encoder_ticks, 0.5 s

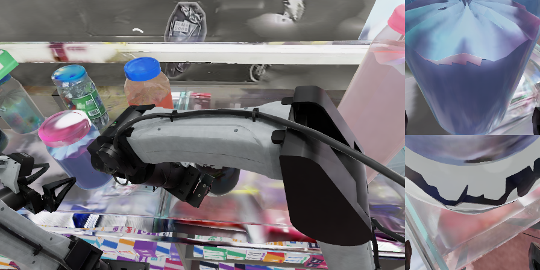R joints 72 118 99 -80 31 105, 194 65 130, 44 -28 -85, -52 -86 1, 97. L joints 77 97 45 -61 69 115, 197 406 111, 87 -35 -33, -37 -93 0, 98. Camera -82 -5 568, 68 9 -72, 8 -100 -4
2862,3386,3179,1133,2397,3245,97,2921,3154,2555,1359,2829,3351,98

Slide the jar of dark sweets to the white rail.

2783,3353,3110,1210,2411,3156,98,2921,3154,2555,1359,2829,3351,98
